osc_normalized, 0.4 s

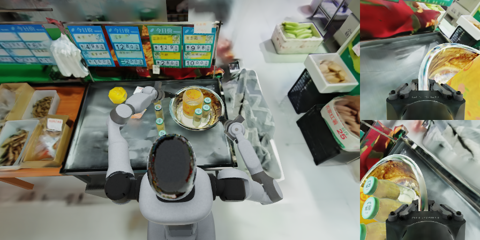R 552 -303 134, 71 13 -69, -47 -65 -60, 19. L 772 -6 139, 46 -61 -65, -54 -77 34, 21. Camera -177 -28 1324, 52 0 -85, -3 -100 -2

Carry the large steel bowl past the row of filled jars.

[-0.003, -0.004, -0.002, 0.000, 0.000, 0.000, 1.00, 0.003, 0.000, 0.000, 0.000, 0.000, 0.000, 1.00]
